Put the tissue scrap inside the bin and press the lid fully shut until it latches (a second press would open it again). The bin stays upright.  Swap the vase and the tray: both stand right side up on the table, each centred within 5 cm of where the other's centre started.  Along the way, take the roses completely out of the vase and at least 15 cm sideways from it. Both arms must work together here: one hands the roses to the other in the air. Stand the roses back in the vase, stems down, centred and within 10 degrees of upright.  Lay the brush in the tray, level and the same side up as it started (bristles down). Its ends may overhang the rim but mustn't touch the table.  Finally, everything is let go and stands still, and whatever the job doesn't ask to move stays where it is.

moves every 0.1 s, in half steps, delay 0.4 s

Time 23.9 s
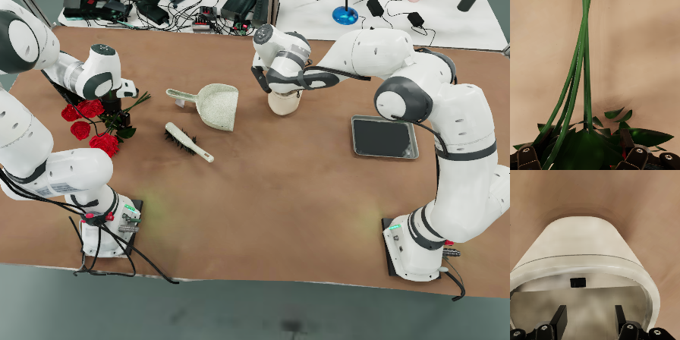C563 R538730470532591527452491587056e597626373 L360743422475596486590518460070e375589358

R473406473497498506460
R475394466497498508460
R473376459489498515463 L507474505
R472364452485498522479 L514448506
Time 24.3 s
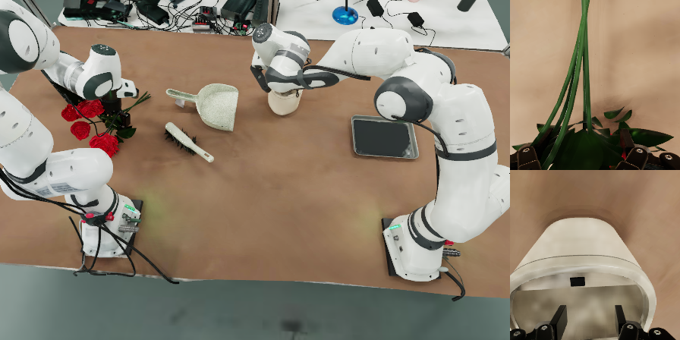C563 R537727470532591527452490587054e597625373 L360743422475596486590518460070e375589358

R472352452477498532487 L525404512
R475346452474496537500 L532364511
R507376475474496534500 L518352516500500497472
R536408494476496530500 L503354519503502494472
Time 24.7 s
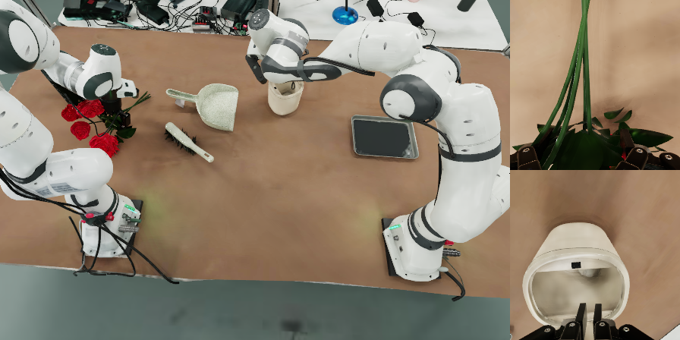C563 R530708467525593526453488588000e600619370 L361742424474596487590518460070e376588355

R556438508476498527500 L491372517503500492473
R567468517478498523500 L474402519502500487490
R573484520479496519500 L458424525502498485500
R574490519481496518500 L448438532502498482500
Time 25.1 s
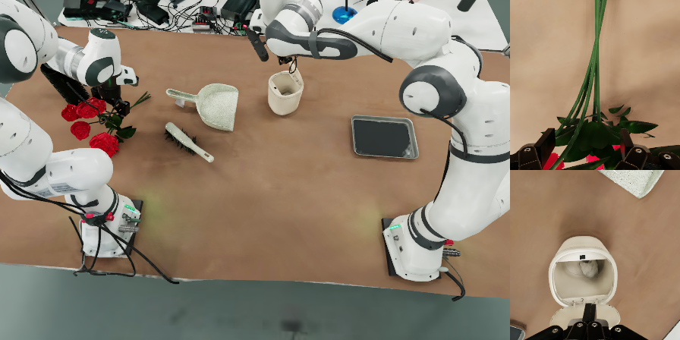C563 R530690465512598519455489589000e606613368 L362727429473596487590520460053e379586349

R551492505484496515500 L461456520499498484500
R530516494488496514500 L461456522499498484500
R512540484491496511500 L463458528499498482500
R504564480493494510500 L456454538501498480500
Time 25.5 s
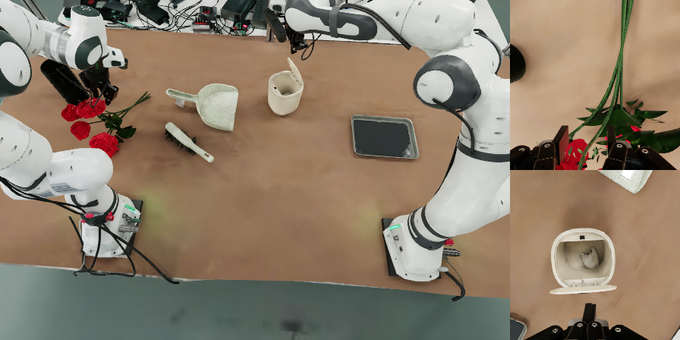C563 R542687472504599510456492590000e612611370 L355715435476597491590519462042e379585341

R498558483494494508500 L466464531499500482500
R496554484494496508500 L463466534499500482500
R495546488497496508500 L463468539499500482500
R495546491497496508500 L456462546501498480500
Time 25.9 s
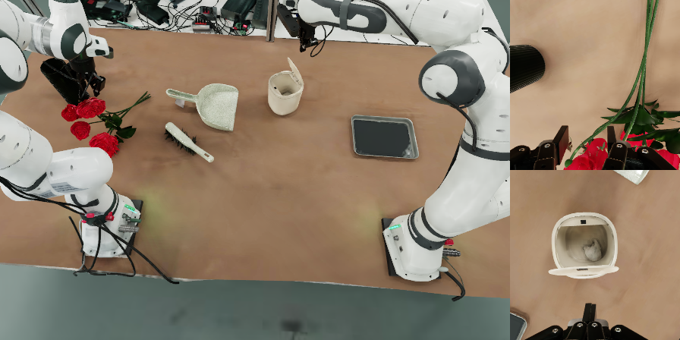C563 R548692474502600507457495590000e616611372 L345708440480598493592516464042e377585342

R493536493497496508500 L467470538499500482500
R495524491497498508500 L464468541499500482500
R495512494498498507500 L463466542501500480500
R495504494500498508500 L457460551502500479500
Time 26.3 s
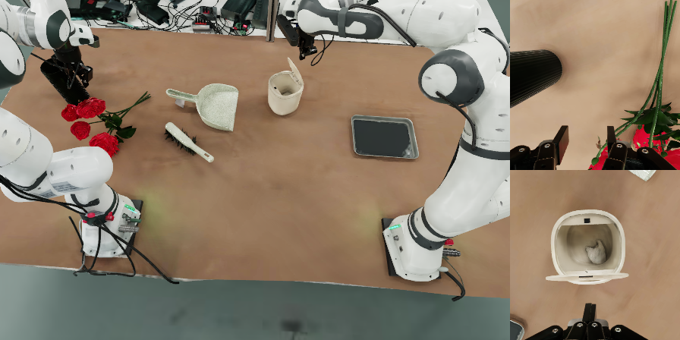C563 R548698473501600506456496590000e616612373 L338703445483598495593514465042e376585344

R495502494500498508500 L469468540501500480500
R495502494498498507500 L467468541499500482500
R495502491498498507500 L471470540501502483500
R496502490498498507500 L476470541502502482500
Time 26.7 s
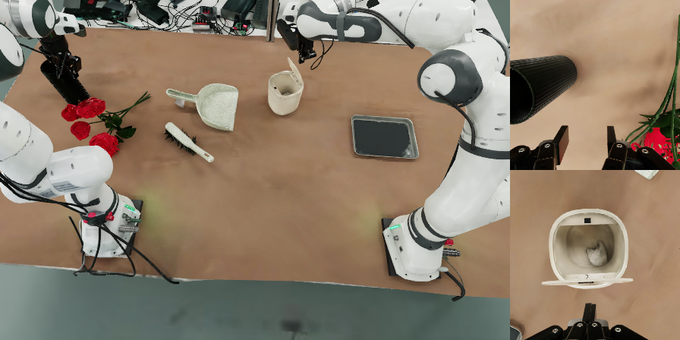C563 R548701473501600505456496590000e616612373 L330699451488599497594511467042e373586348

R496502490498498507500 L477470537502502482500
R496502490498498507500 L485476530501502483500
R496502490498498507500 L492478527501502483500
R496502490498498507500 L498482524502504485500
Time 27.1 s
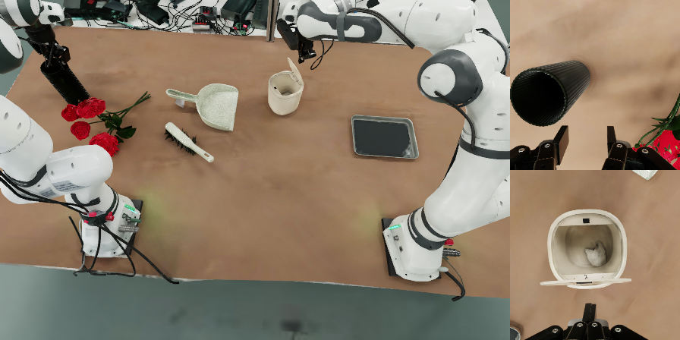C563 R548701473501600506456495590000e616612373 L322694456491600498595508469042e370587352

R498502491497498506500 L502484520502504485500
R502498493 L505484517501504486500
R505494493 L505484514501504486500
R503492494 L506484516501504486500
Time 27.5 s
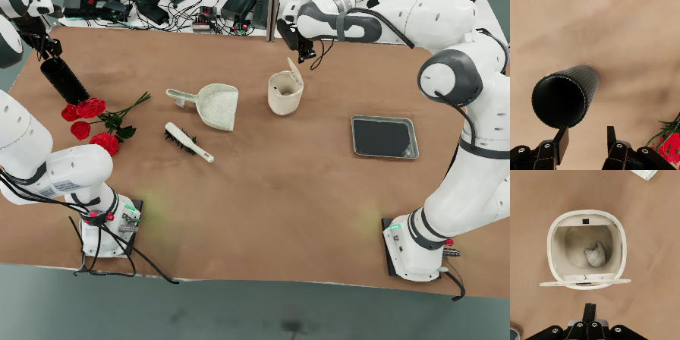C563 R547702473499600505456495590000e616612374 L317692460494600499595506470042e368589356

R503492494 L506484516501504486500
R503492494 L509486513501504486500
R503492494 L514488509501504486500
R503492494 L518492508501506486500
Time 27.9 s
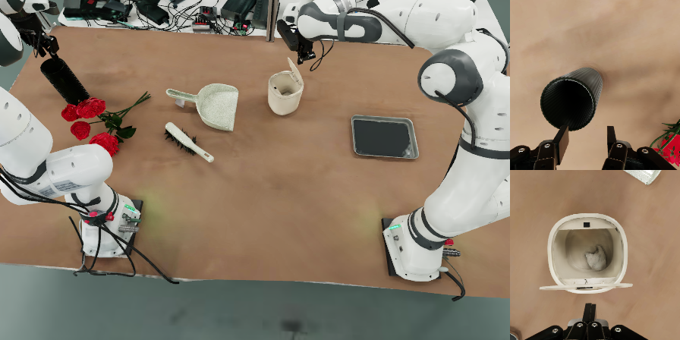C563 R547702473498600504456495590000e616612374 L315690462494600499595505470042e367589357

R504494496 L520492506502506487500
R504494496 L520492504502506487500
R506496497 L520492504500504489500
L520492504500504489500
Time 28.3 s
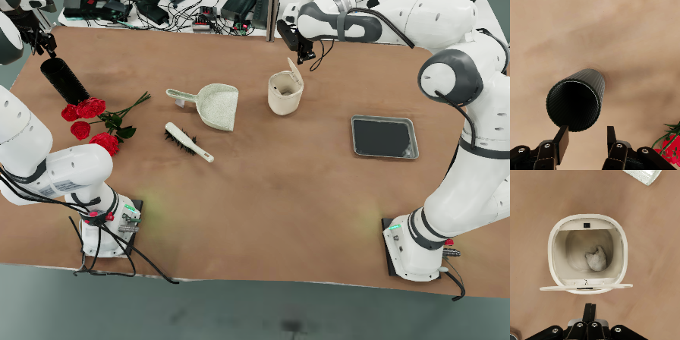C563 R547702473498600504455495589000e617612373 L313690463495600499595504471042e366590358

L520492504500504489500
L520492504500504489500
L520492504500504489500
L517492504502504490500
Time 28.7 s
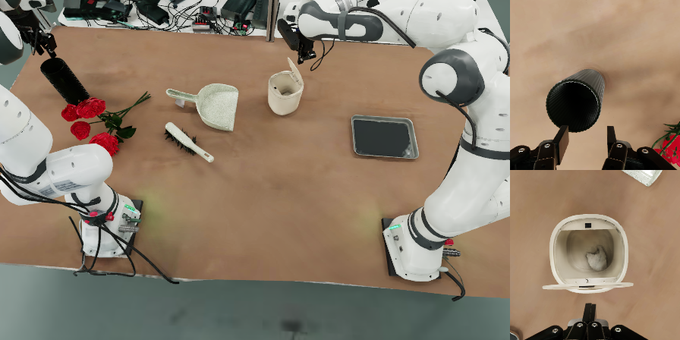C563 R547701472498600504455495589000e617612373 L313690463495600499595504470042e366590358

L511494503502504493500
L508496503
L507498502
L507500502
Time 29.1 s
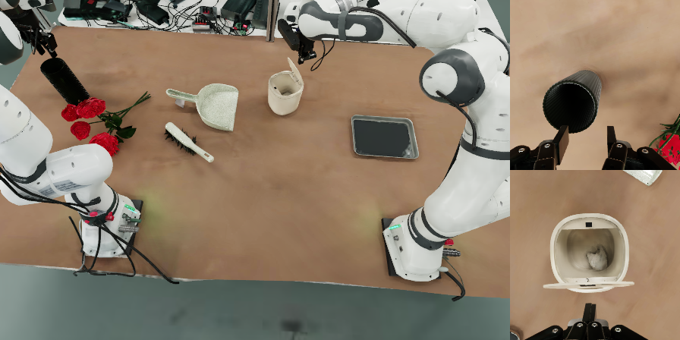C563 R548701472498600504455495589000e617611373 L315689463499600500595501469042e366590358

L507500502
L507500502
L507500502
L507500502
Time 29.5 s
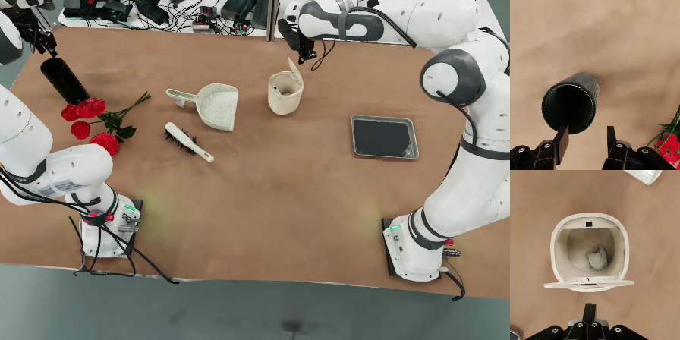C563 R547701472498600504455495589000e617611373 L315689463500600500595500468042e366590358

L506500500
hold
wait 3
R478498491 L501526501
R457496480 L501552501
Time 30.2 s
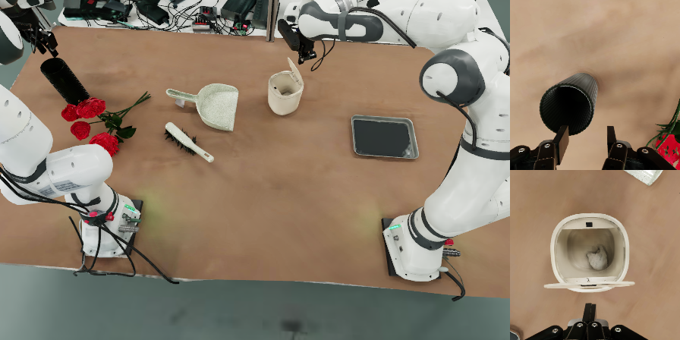C563 R547701472498600504455495589000e616611373 L316689463500600500595500468042e366590359

R442502472 L503582503
R435508470 L503602506
R439512475 L504606504
R443532479 L503598503
R444554483 L501586501
R448574488 L503566500
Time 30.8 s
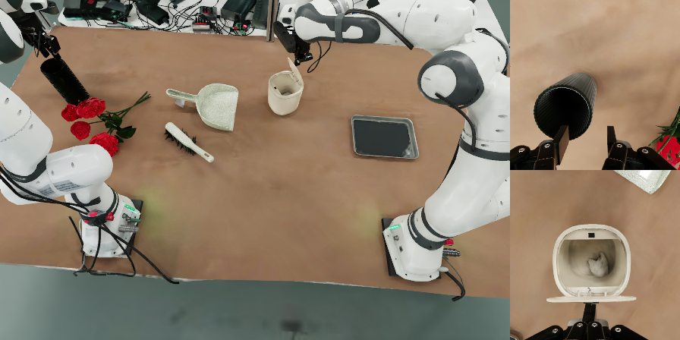C563 R540701467498600504453495588000e614611372 L316699463501600499595498468042e365591362

R452588492 L503552500
R462592500 L501530499
R469590504 L501516499
R480578510503504497500 L501506499
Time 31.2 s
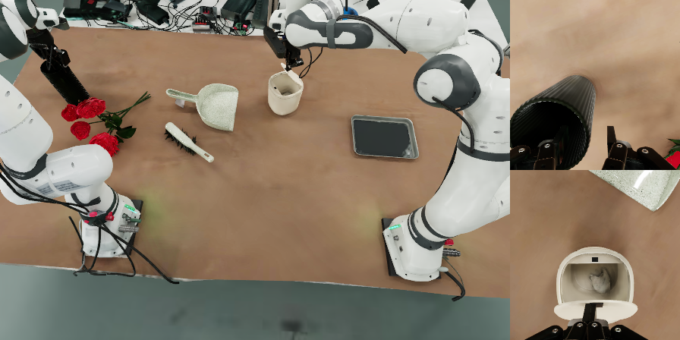C563 R533704463497600504454495588000e611612371 L316711464501600498595498468042e363594366

R487566512504504496500
R494558514504504496500
R496554517506504495500
R498542515506504495500 L503502497504498502460
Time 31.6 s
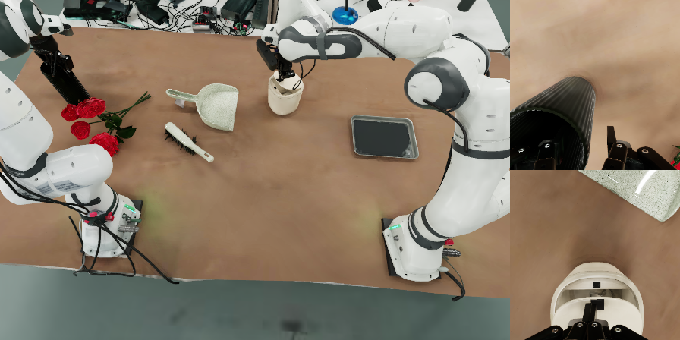C563 R528715460496600502454496589000e609616373 L316714464501600498595498468042e363595368

R498534515506502495500 L504500496501498501460
R498526515504502496500 L504496496500498500460
R498524515504502496500 L504494496500498500476
R498522515504502496500 L503494497500498500492
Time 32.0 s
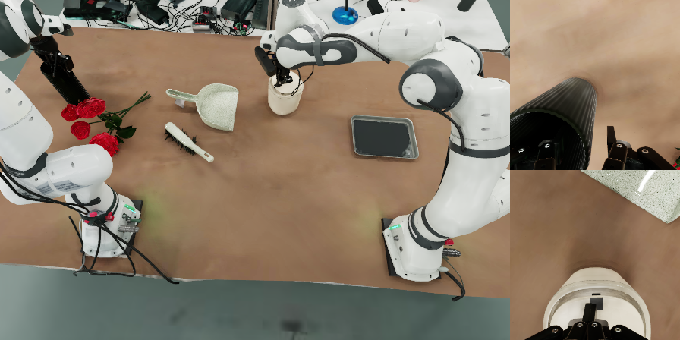C563 R528721460496600502454496589000e608618374 L316715464501600499595499468040e363595368

R498522515504502496500 L502494496500498500493
R499522514504502496500 L502494496500498500493
R499522514504502496500 L502494496500498500493
R498522515504502496500 L502494496
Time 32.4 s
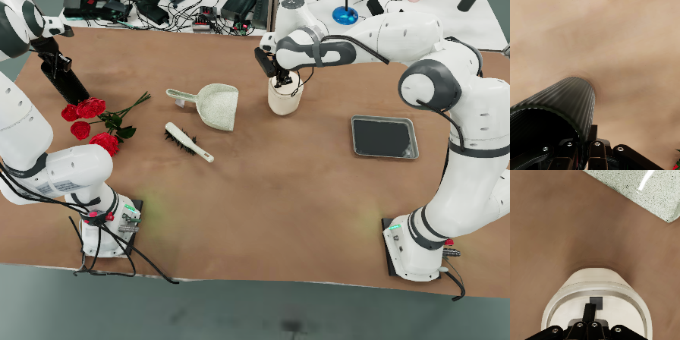C563 R528721460496600502454496589000e608618374 L316716464501600500595499468007e363595368

R499522514504502496500 L503494497
R498522515504502496500 L503494497
R499522514504502496500 L503494497
R499522514504502496500 L503494497
R499522514504502496500 L503494497
R499522514504502496500 L502494496
R498522515504502496500 L502494496
R498494513 L504464496
R498464510 L506436495
R531438507497506497537 L537404487500502500493
R566414501492510497537 L567378484501506501493
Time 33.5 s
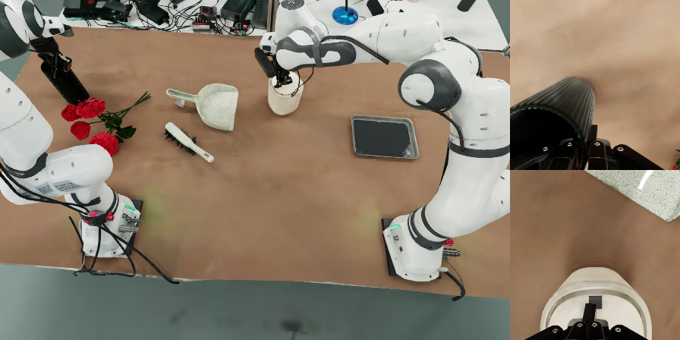C563 R528722461497600504454495589000e608618374 L316716464501600500595499468007e363594368

R594420495487514495535 L591384484503508503493
R605434487485516498522 L603406479503508503493
R604454475482514501509 L602432472501508504493
R578474466483510502500 L573456471500506503493
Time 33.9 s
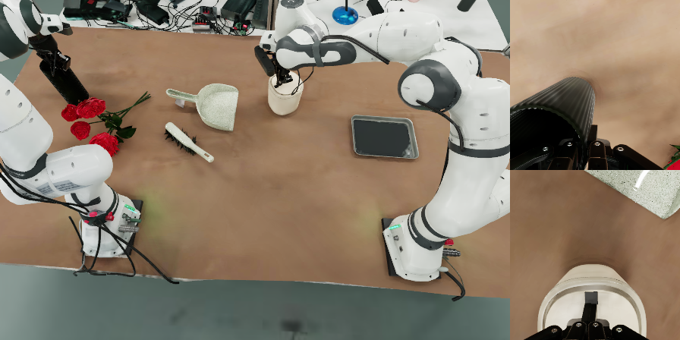C563 R530718463498600504456496590015e609617374 L319709463502600499595498468007e365593364

R575484464482508501500 L568462473500506503493
R575486461482508501500 L566458474500506503493
R582486462482508501500 L576452476501506504493
R569484466483506502500 L564454481501504504493
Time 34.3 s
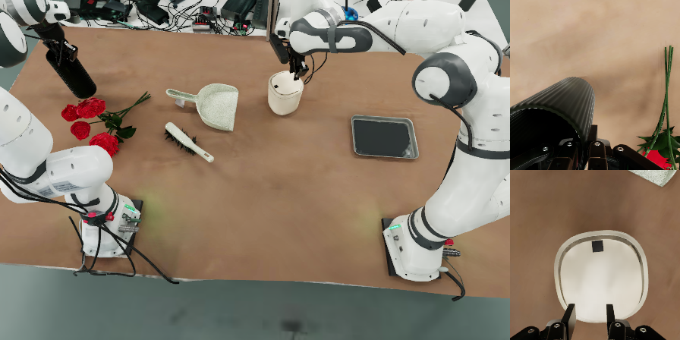C563 R546711465501600500464501593037e615612373 L335699461502600500593498464007e370588356

R574486468483506502500 L572450480501506504493
R578488466483508502500 L575448478501506504493
R585492468483508502500 L582446477501506504493
R571490470484506504500 L566452480503504503493
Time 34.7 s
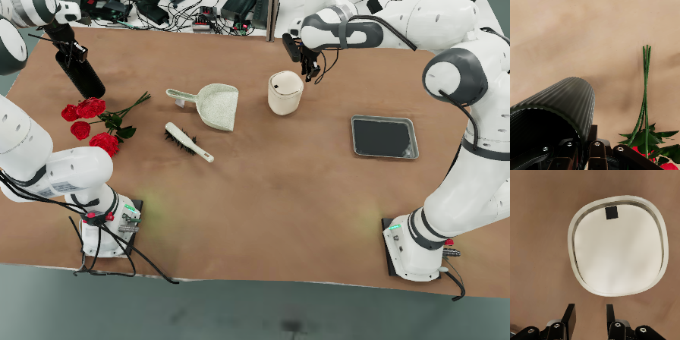C563 R557712464502600494469507595037e619610372 L345697458502600499592498461007e373587350

R573492471484506504500 L569450480503506503493
R576494471484508504500 L572450480503506503493
R583496470483508502500 L580448478503506503493
R569494472486506502500 L569452483
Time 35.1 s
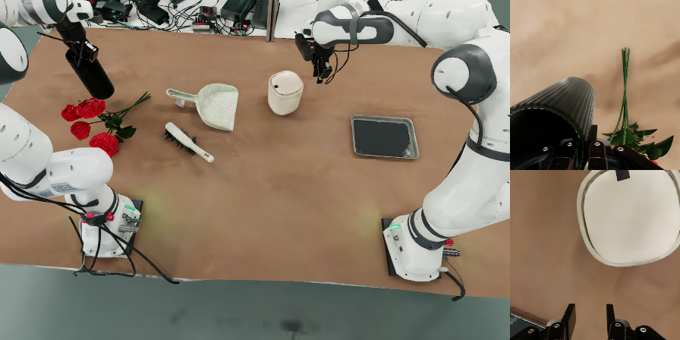C563 R569713462503599488474513596037e623608372 L357693456501600499591498458007e376586345

R569494472486508502500 L573450482504504502493
R572496472484508504500 L574448481503506500493
R581498469484510504500 L583446478501506501493
R565494473486506505500 L567450482
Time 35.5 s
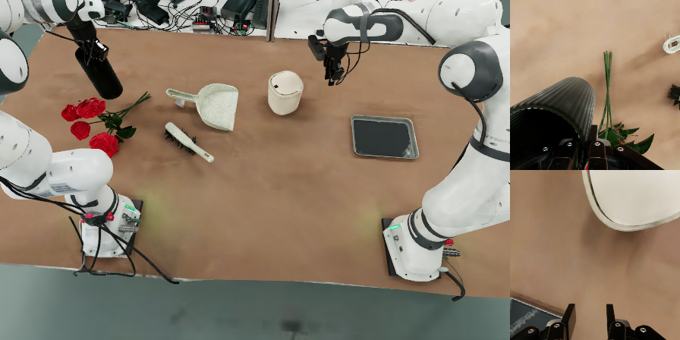C563 R581716461503598482479518596037e627607372 L368690453501600499589498455007e379585341

R568496473486508505500 L570450482503504503493
R568498473486508505500 L573450482504506502493
R575502472484510504500 L582448479504506502493
R561498474486506505500 L566452483504504502493
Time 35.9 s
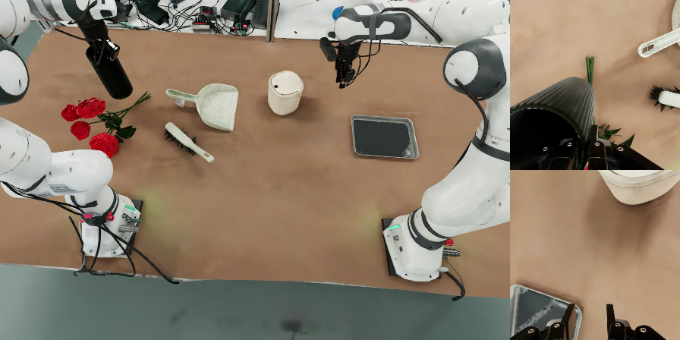C563 R592719460504597477484524596037e631607373 L379686450501600498588498453007e381585337

R562504476486508505500 L570450482504504502493
R562510479486508505500 L573448482503504503493
R567516479486510505500 L582446479503506503493
R552514482487506507500 L569450486
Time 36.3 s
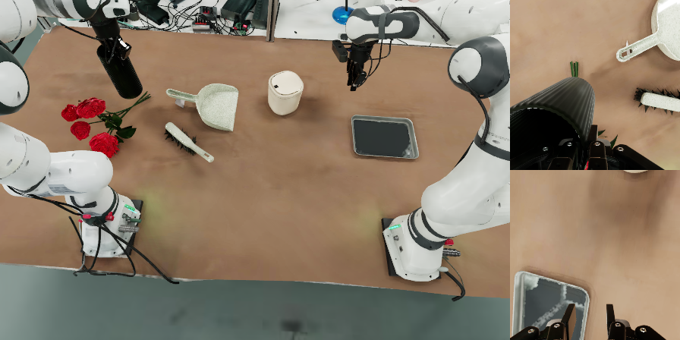C563 R604721459504596471490529595037e634607373 L391683448501600498587498450007e382584333

R553522484486508508500 L573446488504506502493
R553528487484508506500 L575444490503504500493
R561536487484510506500 L584442488503506500493
R547530492486508508500 L570446493
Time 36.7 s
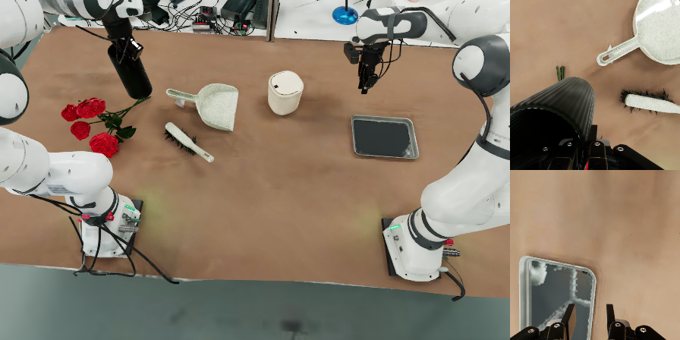C563 R616724457504594467495533594037e637607374 L402680445501600498585499447007e384585330

R548532494486508508500 L574446492504504502493
R548532496486508508500 L575446490503504500493
R554534499486508508500 L585446487503506500493
R541528503488506508500 L571450492
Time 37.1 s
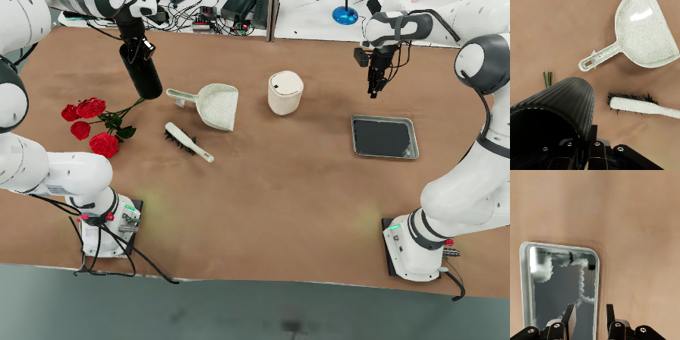C563 R626729455503593462500538593037e640609376 L413677442501600498583498445007e385585329

R534524504490506507500 L575450490501506501493
R525518504490504507500 L580450492
R524516505490504507500 L588450492501506501493
R517510506491502508500 L577456498
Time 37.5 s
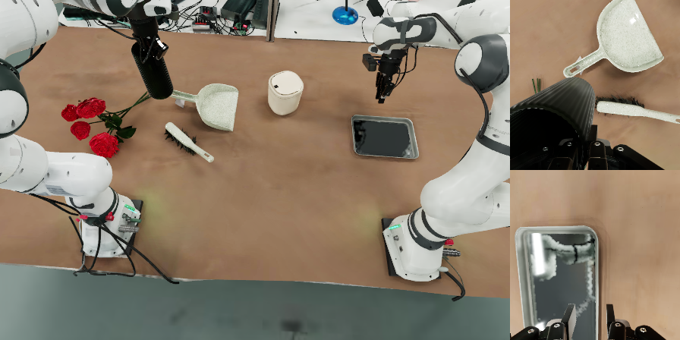C563 R637735454501590457505543590037e643612379 L426674439501600499581499442007e386585328

R507504507494500508500 L581460499501506499493
R498498507494500508500 L585462501
R493494507495500507500 L596464501499506499493
R490492507495500507500 L583466505
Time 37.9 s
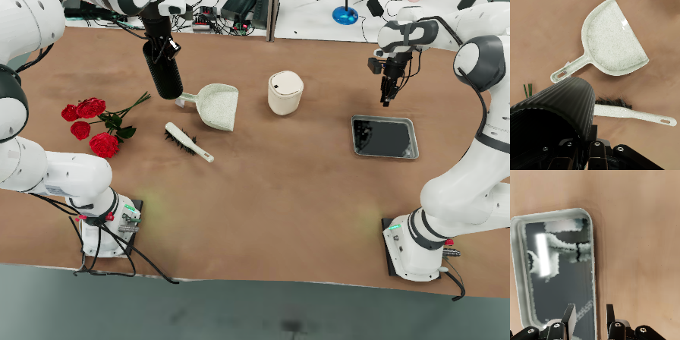C563 R641738453500589455507545589037e645615381 L435670436500600500580500440007e387585328

R490494507495500507500 L589472505
R490494504495500507500 L592478505497504500493
R490494504495500507500 L598480503497506500493
R490494504495500507500 L582482506
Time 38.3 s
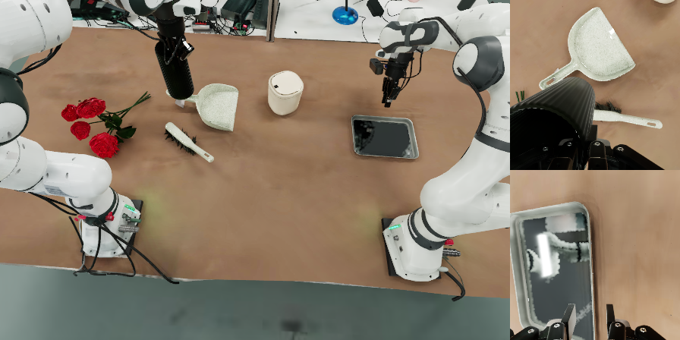C563 R642739453500589455507545589037e646616382 L446668433500600501578500437007e388585329

R490494504495500507500 L583488508
R490494504495500507500 L583494508500504503493
R490494504495500507500 L590498509503504503493
R490496507497498508500 L576496515504504504493
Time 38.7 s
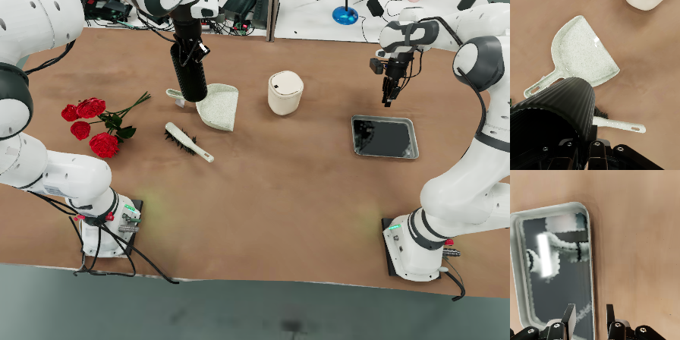C563 R642739453500589455507545589037e646616382 L460668429502600499576498435007e390585334

R493500507498498507500 L579504517504504504493
R494502505 L580512522506504503493
R496502501 L588520522507504502493
R496500498 L577514524507502502493
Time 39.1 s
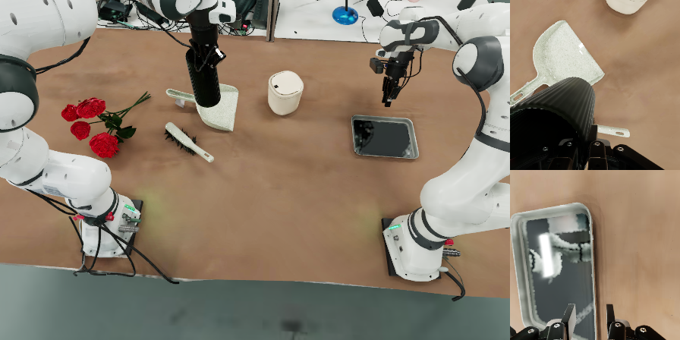C563 R642738453499588453506547588037e646616382 L470670426502600497575497434007e391586339

R496498498 L578520523506502500493
R496498498 L580526522506502500493
R496498498 L585532522506502500493
R496498498 L574524524506502500493
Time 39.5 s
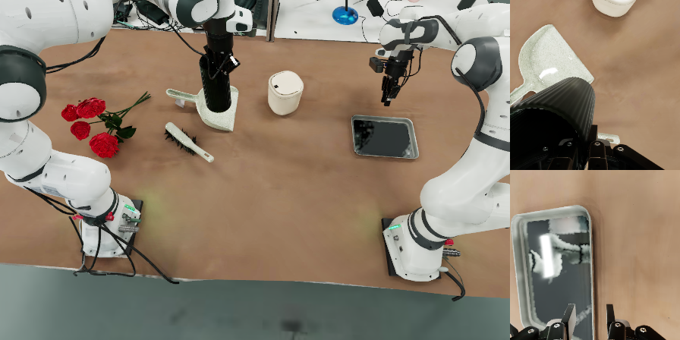C563 R641738454498588453505547588037e646617383 L481675423501600497574498433007e394587346

R496498498 L578528523506502500493
L581530523507502499493
L588536522507500499493
L577526522507500499493
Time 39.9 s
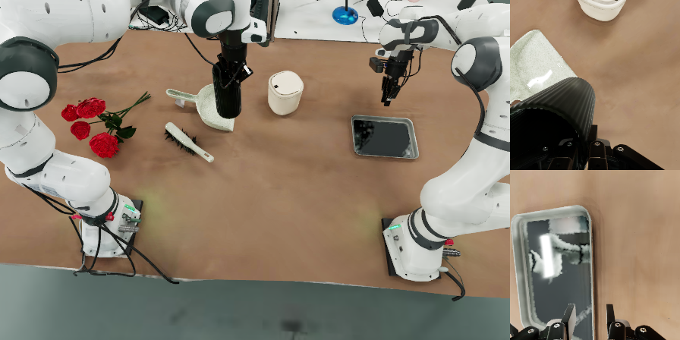C563 R641738454498588453505547588037e646617383 L490681422500600497574498433007e397589352

L581530520
L583530522507502499493
L583530522507502499493
L580528522506500497493
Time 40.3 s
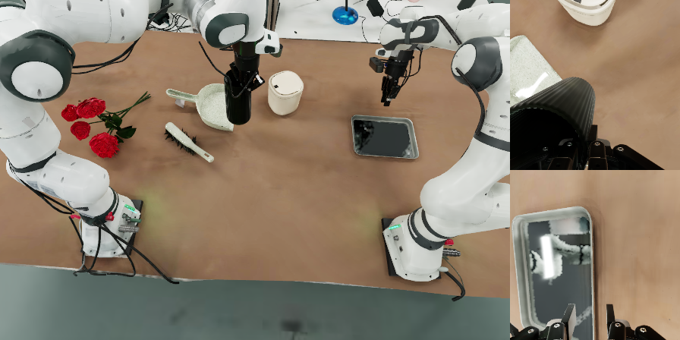C563 R641738454497588453505547588037e646617383 L500690419500600497573498432007e402593360

L560514527
L550510530507500499493
L541508536507500499493
L538506536508500500493
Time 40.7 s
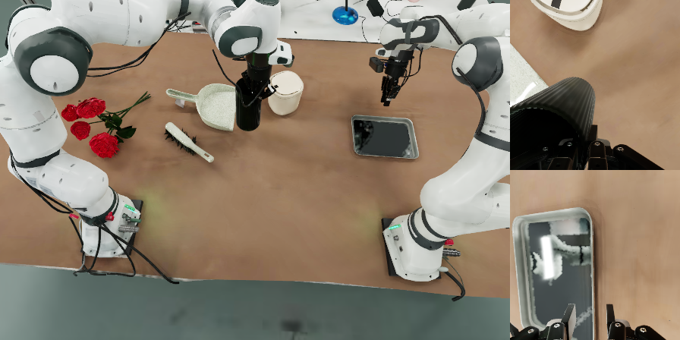C563 R641738454497588453505547588037e646617383 L509696417500600497573498431007e406597366

L538506533508500500493
L535504533507498499493
L534504531509498498493
L533502533509498498493
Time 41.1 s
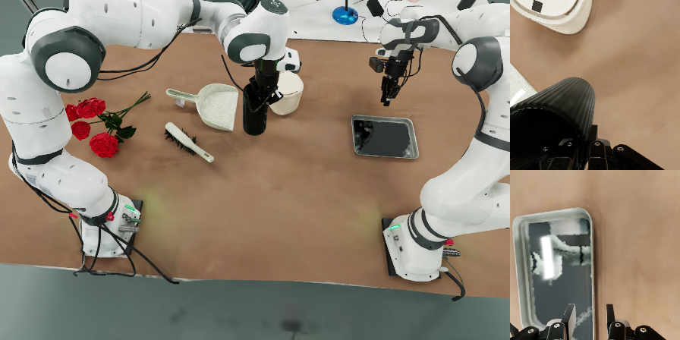C563 R641738454497588453505547588037e646617383 L512699417500600496572497431007e409600369

L530502532510500499493
L530500532508500500493
L527496532508500500493
L523492534507498499493
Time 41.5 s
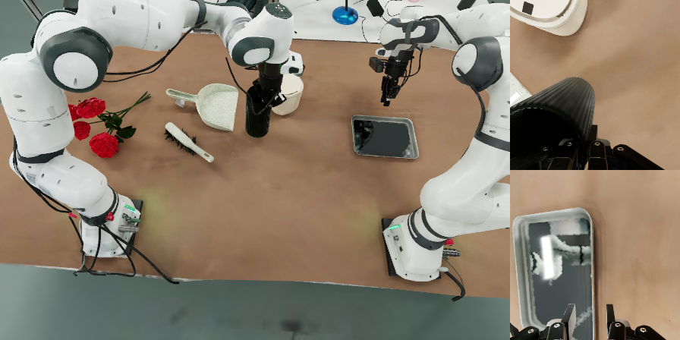C563 R641738454497588453505547588037e646617383 L515702416500600496573497431007e411602371

L518490535507498499493
L516488535510498499493
L516486535510498499493
L516486535510500499493
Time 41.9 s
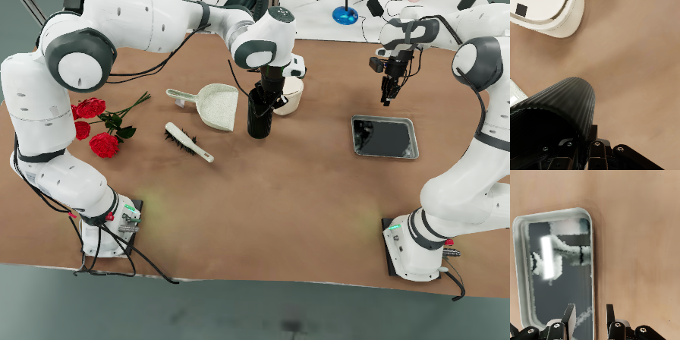C563 R641738454497588453505547588037e646617383 L517704416500600496572497431007e412603371

L516486532508500500493
L516486532508500500493
L516486532507500499493
L514486533507500499493
L514486533507500499493
L514486533507500499493
L514486533507500499493
L514486533507500499493
L513490529507500499493
L509494519
L504500507
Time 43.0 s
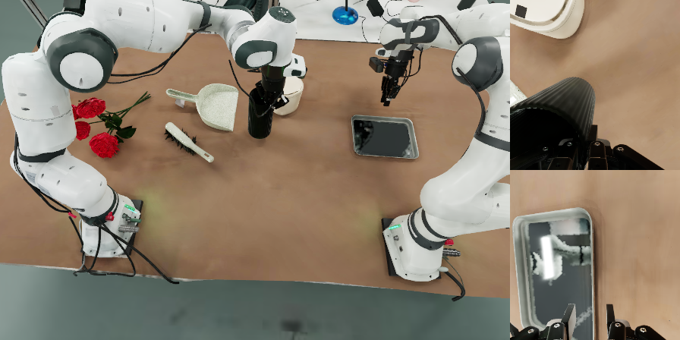C563 R641738454497588453505547588037e646617383 L517703417500600497572498431007e413603372

hold
hold
hold
hold
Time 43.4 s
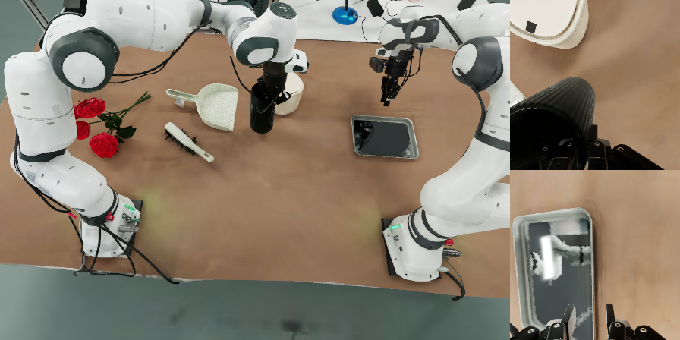C563 R641738454497588453505547588037e646617383 L518702421501600499572498431007e413604373

hold
hold
hold
hold
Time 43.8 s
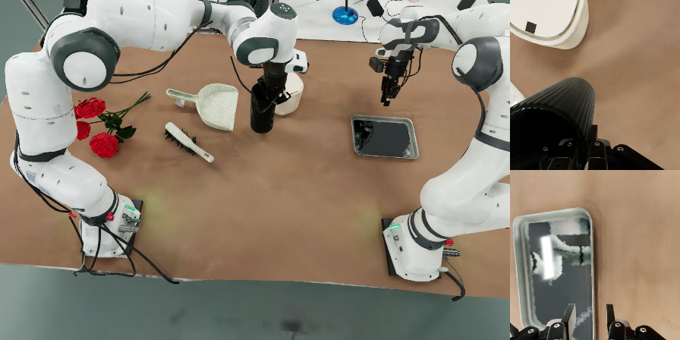C563 R641738454497588453505547588037e646617383 L518702421501600499572499431007e413604373

hold
R500516492 L500524500
R501534483 L504550499
R503558470 L504562499
R502578463 L506566497
R503578465 L507558499
R503570470 L504548499
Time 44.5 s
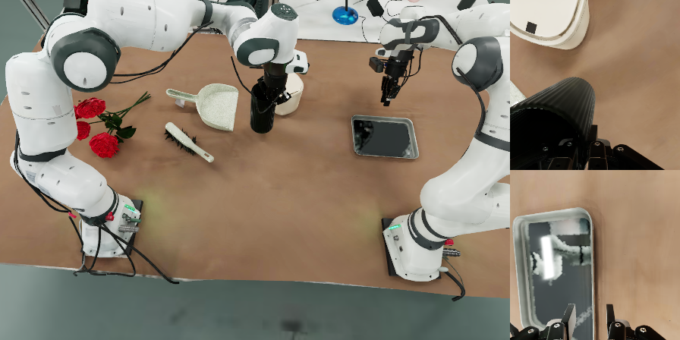C563 R641738453497588452505548588037e646617383 L518703421500600500573500431007e414605373

R504558480 L501528499
R503550486 L499514499
R503538494 L499504499
R504530499
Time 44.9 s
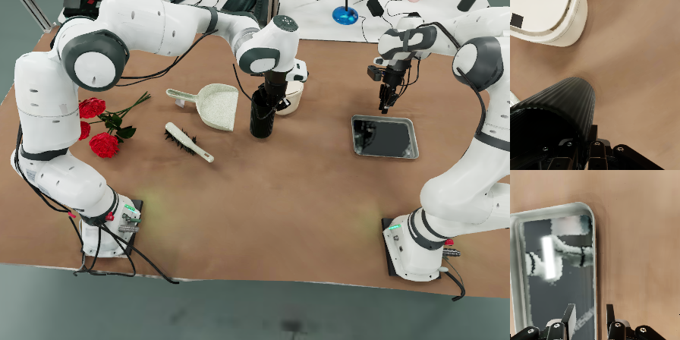C563 R641747448497588452504548588037e647617383 L519713420499600499573500431007e416608376

R506524503 L499500499503500497528
R505522506 L499502499503500497528
R505520506 L499502499503500497528
R505520506 L496504496503500497516
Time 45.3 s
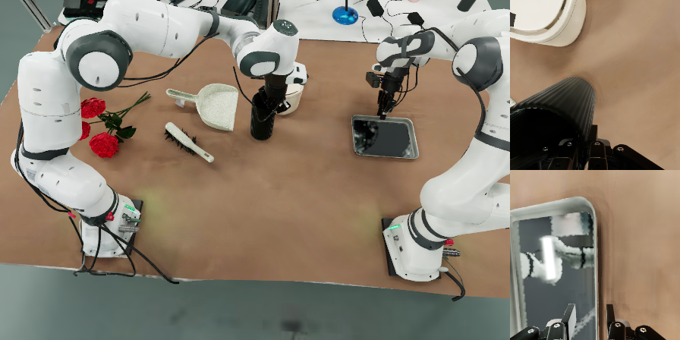C563 R640750445496588452504548587037e647617383 L519714420499600498573499431007e416609377

R505520506 L493506495
R505520506 L492508494
R505520506 L492508494
R506520503 L492508494
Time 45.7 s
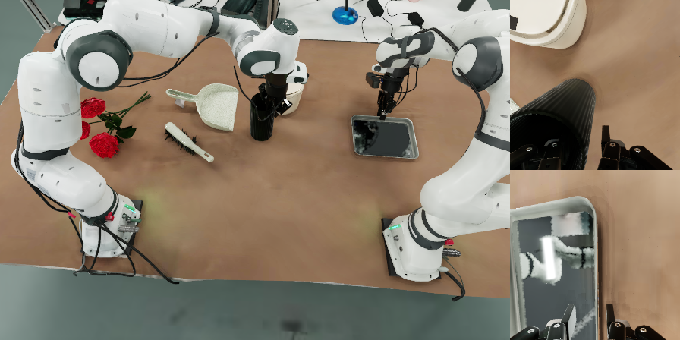C563 R640750445496588452504548587037e647617383 L520713421500600499573500431035e416609377

R506516503 L492508494
R506510500 L490508493
R506504503 L488508492
R506502503 L487504495
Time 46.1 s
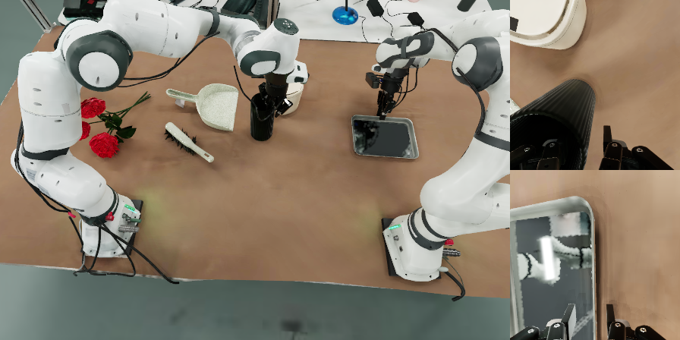C563 R640752446496588453505547588037e647618383 L520713421500600499573499431035e416609376

R506502503500500497483 L490500498
R506502503500500497483 L493498498
R506502503500500497484 L496498498
R506502503
